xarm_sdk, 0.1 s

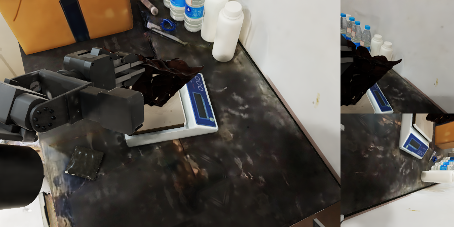R 260 -330 134, 79 21 -57, 26 -97 1, 107. L 486 33 329, 63 -61 -48, -57 6 -82, 10. Camera 154 0 742, 49 -4 -87, -9 -100 0
right.set_servo_cartesian([259.5, -329.8, 134.1, 179.2, -55.2, 15.8])
right.set_gripper_position(850)
left.set_servo_cartesian([486.4, 33.2, 329.4, -120.3, -17.7, -123.8])
left.set_gripper_position(78)

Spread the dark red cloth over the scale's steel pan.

left.set_servo_cartesian([507.0, 32.6, 330.7, -119.9, -17.6, -123.9])
left.set_gripper_position(0)
